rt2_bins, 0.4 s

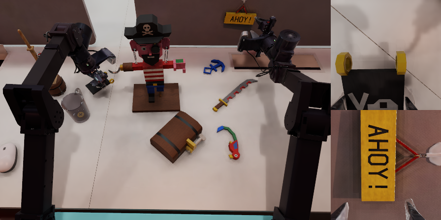R 705 -342 167, 97 25 -1, 1 2 100, 54. L 517 257 56, 11 -13 -99, -74 -67 0, 55. Camera -21 -14 690, 54 2 -84, 2 -100 -1

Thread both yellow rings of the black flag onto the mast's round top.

0 128 128 128 128 128 128 96 128 128 128 128 128 128 213
